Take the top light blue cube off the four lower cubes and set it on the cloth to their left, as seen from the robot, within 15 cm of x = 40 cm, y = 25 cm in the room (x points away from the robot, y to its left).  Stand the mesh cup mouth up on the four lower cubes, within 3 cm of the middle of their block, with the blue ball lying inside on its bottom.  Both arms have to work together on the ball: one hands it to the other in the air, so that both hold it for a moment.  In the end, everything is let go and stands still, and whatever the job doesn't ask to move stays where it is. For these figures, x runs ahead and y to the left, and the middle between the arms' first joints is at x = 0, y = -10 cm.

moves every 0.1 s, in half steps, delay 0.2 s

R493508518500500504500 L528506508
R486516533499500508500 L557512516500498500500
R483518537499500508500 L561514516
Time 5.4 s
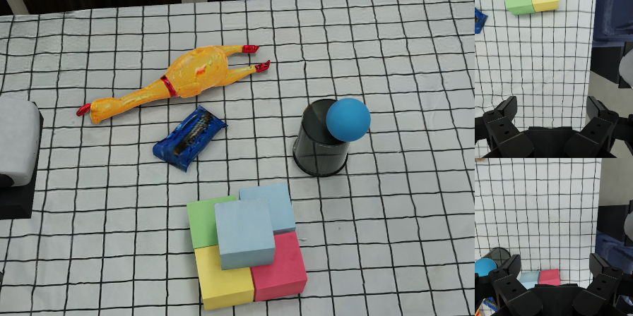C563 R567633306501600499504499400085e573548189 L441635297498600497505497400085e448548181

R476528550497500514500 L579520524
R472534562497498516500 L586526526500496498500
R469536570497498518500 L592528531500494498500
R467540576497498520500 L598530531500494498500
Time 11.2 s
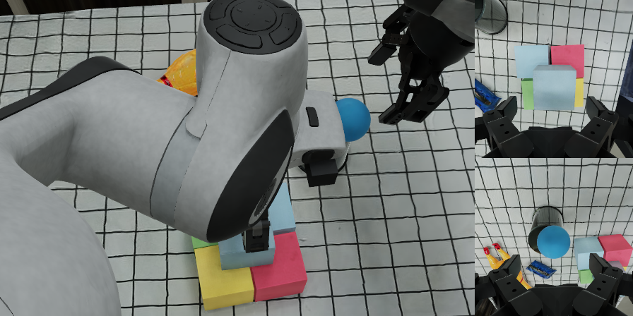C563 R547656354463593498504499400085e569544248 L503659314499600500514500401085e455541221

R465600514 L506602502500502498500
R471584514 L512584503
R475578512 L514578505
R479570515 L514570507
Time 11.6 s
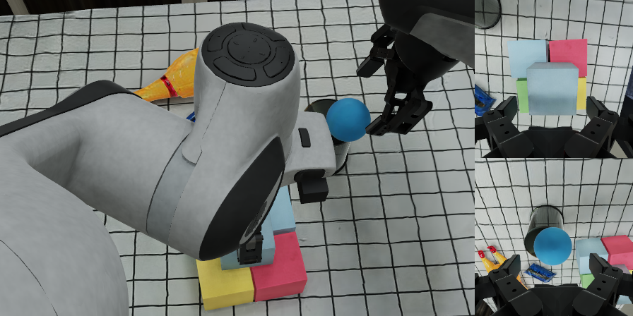C563 R543664353463593497504499400085e567546252 L501668313498600500513500401085e455541225

R485550513 L512550507
R491536509 L510534505
R495522508 L510520505
R497514508 L508512505
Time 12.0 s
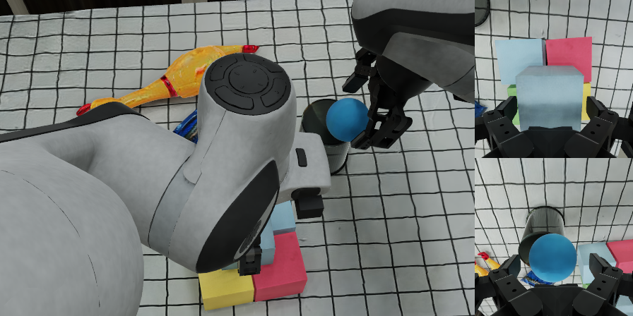C563 R541672353463593497504498400085e566548257 L502677313498600499512499401085e456542232

R497510508504498498460 L508508507502498498460
R497510508504498498460 L508506505502498498460
R495508508502498498460 L508506505502498498460
R496506506502498498460 L508504505502498498460
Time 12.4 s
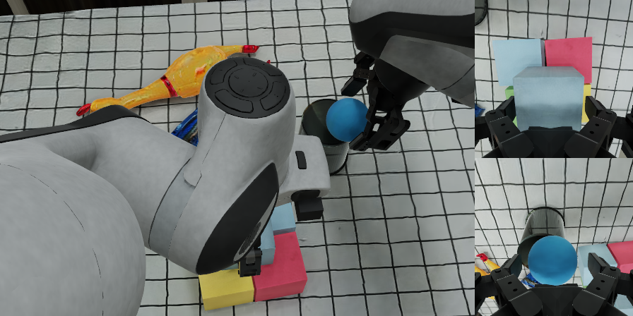C563 R541673353463593497504498400082e565548258 L502677313498600499512499401082e456543233

R496504506502498498460 L508504505502498498460
R496504506502498498460 L508502505502500498460
R496486506502498498460 L504474504502498498460
R496468506502498498460 L498444506502496498460
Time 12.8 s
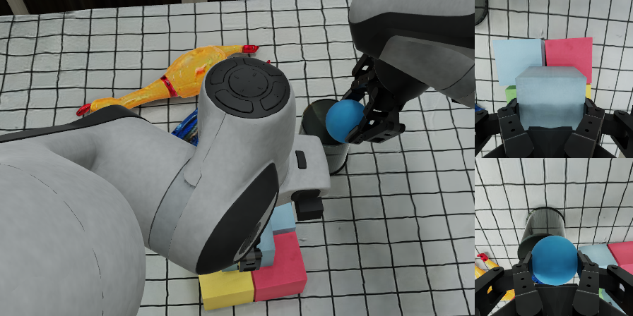C563 R541673353464593497504498400049e565548257 L502677313498600499513499401064e456542233

R494450504502500504460 L470438504502484498490
R492436501499500510490 L442440502500472498490
R490434495497500514490 L426452499498468498490
R481436489497500518490 L410472496498464498490
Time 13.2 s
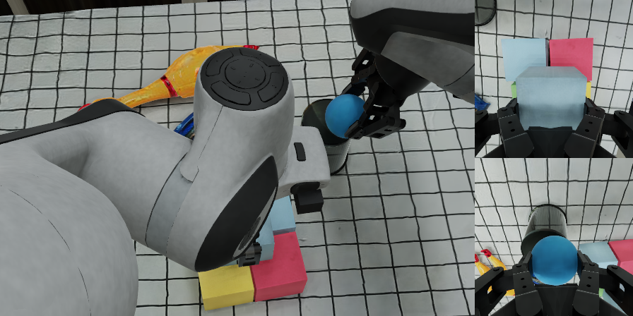C563 R540670354463593499504500400049e566547256 L500672314498600501516501401065e456542229

R473440484496500522490 L406488491496462498490
R465446479498498522490 L409498489496462498490
R458456471498498522490 L409502489496462498490
R451466462498498522490 L409500489498460498490
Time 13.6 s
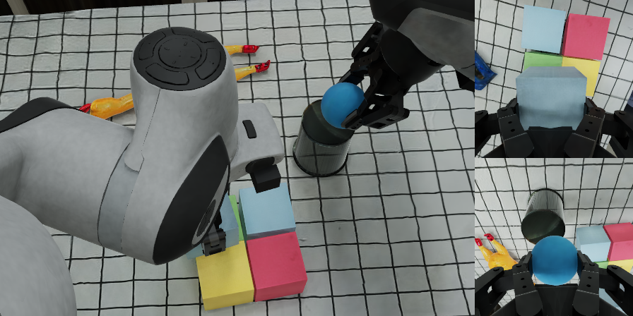C563 R537661352455589498503500400049e567545250 L487668315498600501532502405065e454541222

R449474458498496522490 L414500492498462498490
R443480454498496522490 L412498494498460498490
R441484452498496522490 L410500496500460496490
R441488454498498522490 L414500496500462496490
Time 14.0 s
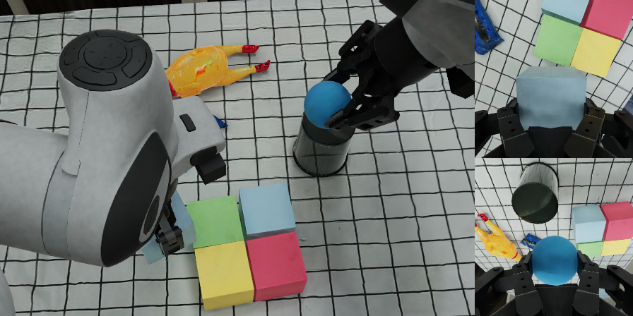C563 R530656349445584498503500400049e568544246 L473669314497600500549501413065e452540219

R439490454498498522490 L412506498500460496490
R439490454498496522490 L412510498500460498490
R441490454498496522490 L416514500500462498490
R441488454498496522490 L418528502502462498490
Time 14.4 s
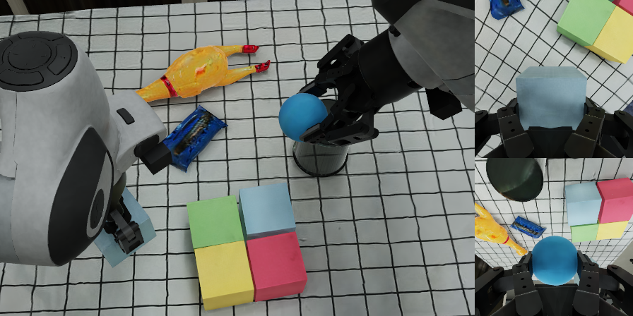C563 R522655344437578498503500400049e568543244 L460669314498600499563501422065e451540217

R439488454500498522490 L419540506502462498490
R443488456500498522490 L425550507502462500490
R445488458500498522490 L439572508502466500490
R451488460499496520490 L455584511500468500490
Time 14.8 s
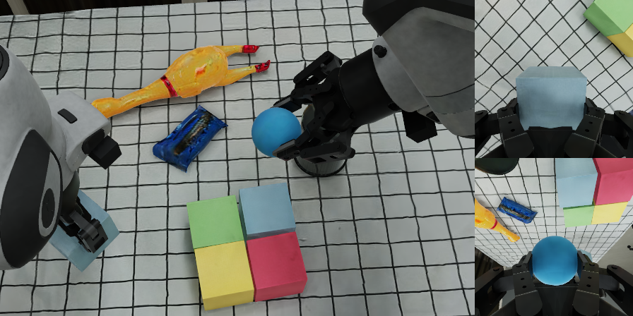C563 R512654337428570497503499400049e567542241 L446672313499600499578500438065e450540219

R456488467499496516490 L471588510500472498490
R466490474501496512490 L481576511500478498490
R471490480501498510490 L487568513500486498490
R477492482501498510490 L491556513500492500490
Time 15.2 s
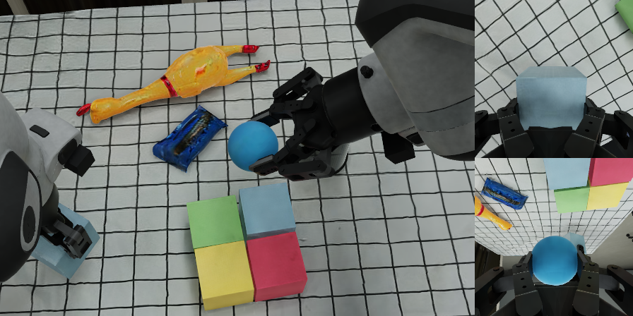C563 R506653332422563497504499400049e567542240 L439681313499600499587500450065e448541226

R481492485499498508490 L493550514
R485492487500498506490 L495542514
R485492489500498506490 L495538514
R485492489502496506490 L495534514
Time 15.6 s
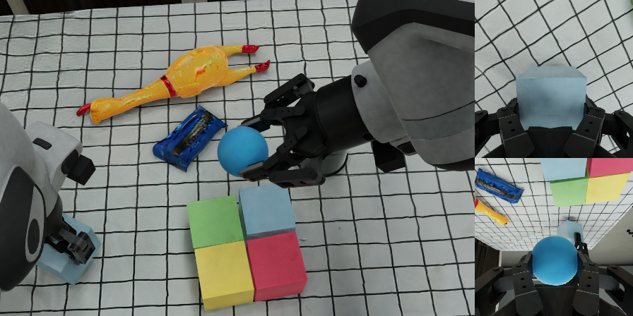C563 R503653330420560497503499400049e567542239 L439688312499600498589500453065e445542234

R485492489502496506490 L493532516
R487494489500496506490 L493532516
R487494491 L493530516
R488494493 L495524516
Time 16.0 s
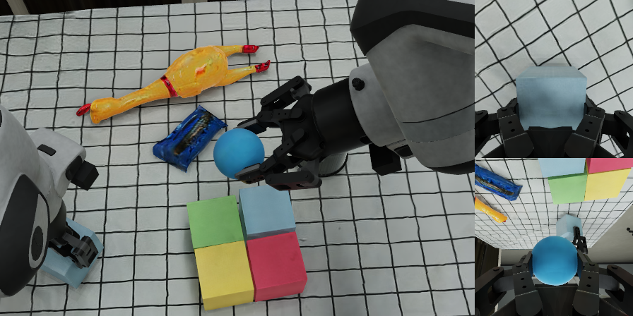C563 R502652329419559497504499400049e567542239 L439692312499600498589500454065e444543237

R490494493 L495520516
R490494495 L495514516
R492494495 L495512518
R494496496 L495512518
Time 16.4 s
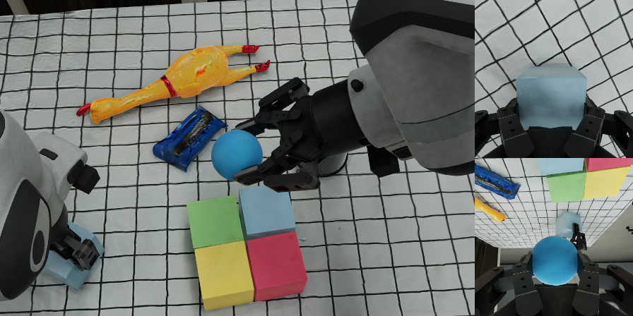C563 R501652329419558496504499400049e567542239 L439694312499600498589500454065e444544239

R496496498 L495512518
L495510516
L495510512
L498506506
